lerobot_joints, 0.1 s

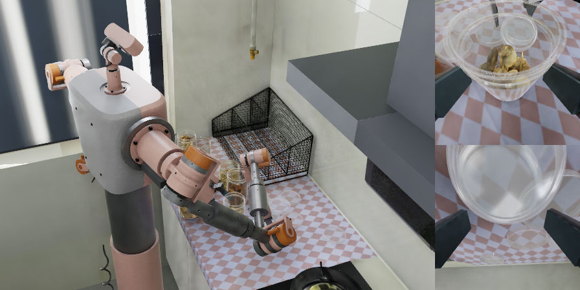R joints 139 -74 -144 -92 27 108 -100, 439 -244 49, 28 -21 -94, 51 86 -4, 77. L joints -83 -99 161 -100 26 58 -20, 345 -105 80, 50 -59 -64, -76 -65 0, 78. Camera -549 -1267 1354, 49 67 -56, 81 -59 0
{"right_j1.pos": 138.6, "right_j2.pos": -74.2, "right_j3.pos": -144.1, "right_j4.pos": -91.8, "right_j5.pos": 27.2, "right_j6.pos": 108.1, "right_j7.pos": -100.5, "right_grip.pos": 99, "left_j1.pos": -82.8, "left_j2.pos": -99.1, "left_j3.pos": 160.6, "left_j4.pos": -100.5, "left_j5.pos": 26.4, "left_j6.pos": 58.5, "left_j7.pos": -20.5, "left_grip.pos": 100}

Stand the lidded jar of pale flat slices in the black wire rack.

{"right_j1.pos": 137.7, "right_j2.pos": -74.5, "right_j3.pos": -144.9, "right_j4.pos": -91.7, "right_j5.pos": 26.5, "right_j6.pos": 107.1, "right_j7.pos": -99.8, "right_grip.pos": 99, "left_j1.pos": -82.8, "left_j2.pos": -99.1, "left_j3.pos": 160.6, "left_j4.pos": -100.5, "left_j5.pos": 26.4, "left_j6.pos": 58.5, "left_j7.pos": -20.5, "left_grip.pos": 90}
